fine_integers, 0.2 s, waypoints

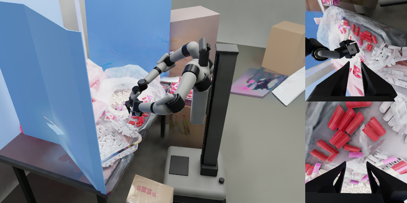R 457 -66 46, 6 -7 -100, 82 57 1, 55. L 393 81 178, 20 -73 -66, 0 67 -74, 30. Camera 78 1514 1246, 12 -82 -56, -99 -14 0
45668,-6560,4649,14253,27050,-494,5459,39295,8114,17817,-1278,27011,-11972,2975

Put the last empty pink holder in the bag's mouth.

45385,-6632,4421,14300,27158,-622,5550,39290,8109,17811,-1272,27014,-11956,2982
